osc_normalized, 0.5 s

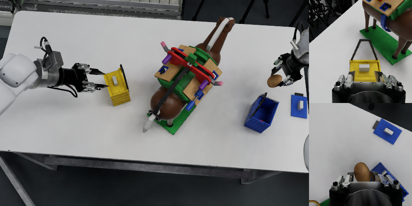R 636 -435 139, 3 8 -100, -92 -39 -6, 40. L 612 146 142, 27 -66 -70, -93 -38 -1, 46. Camera 184 -41 1081, 35 1 -94, 4 -100 0

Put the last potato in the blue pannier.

[-0.363, -0.190, 0.087, 0.168, -0.063, -0.019, 1.00, 0.000, 0.000, 0.000, 0.000, 0.000, 0.000, -0.07]
